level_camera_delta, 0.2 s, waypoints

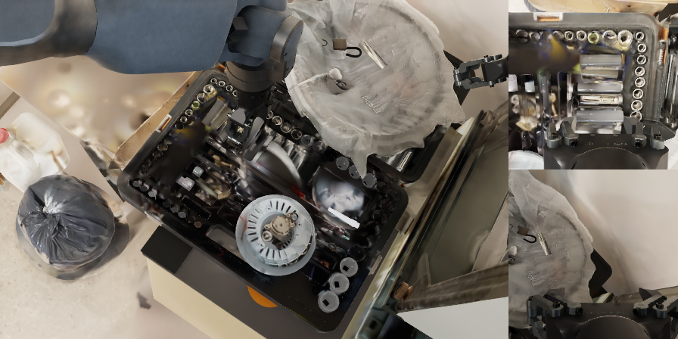R 456 639 417, 24 84 49, 92 -36 17, 103. L 124 855 377, 14 99 -8, 54 -1 84, 67. Camera 870, 14 93 34, 99 -15 0

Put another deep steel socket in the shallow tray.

R500500500500500500500 L501500498500500499511
